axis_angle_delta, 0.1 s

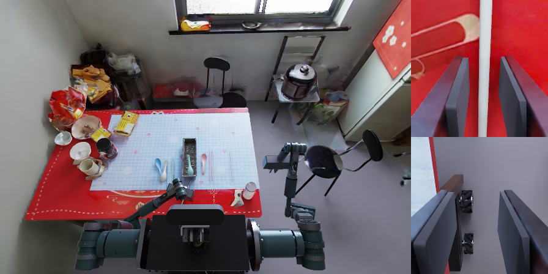R 427 -414 124, 1 2 -100, 0 -100 -2, 23. L 295 126 16, -1 0 -100, -31 -95 0, 17. Camera -90 -40 1320, 54 2 -84, 0 -100 -2

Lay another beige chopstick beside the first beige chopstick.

right position: 0.0 0.0 0.0; gripper: 2.3
left position: 0.1 0.1 -0.2; gripper: 1.6
